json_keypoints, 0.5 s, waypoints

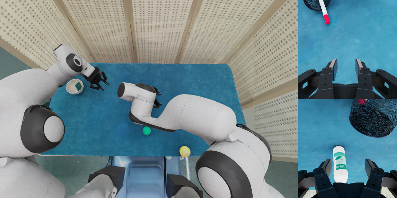R 559 -29 110, 24 -59 -77, 97 22 13, 58. L 604 351 113, -15 -47 -87, -89 44 -9, 32. Camera 249 7 894, 36 4 -93, 13 -99 1
{"right": {"points": [530.2, 41.7, 202.4, 521.3, -37.5, 104.6, 596.5, -20.6, 115.0]}, "left": {"points": [621.3, 408.1, 216.7, 580.5, 362.6, 110.2, 627.0, 339.9, 114.8]}}

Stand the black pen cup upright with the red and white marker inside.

{"right": {"points": [495.6, 149.5, 232.7, 514.7, 110.1, 114.4, 583.8, 114.8, 149.5]}, "left": {"points": [617.2, 311.8, 149.9, 579.4, 223.7, 73.2, 630.9, 217.1, 73.0]}}
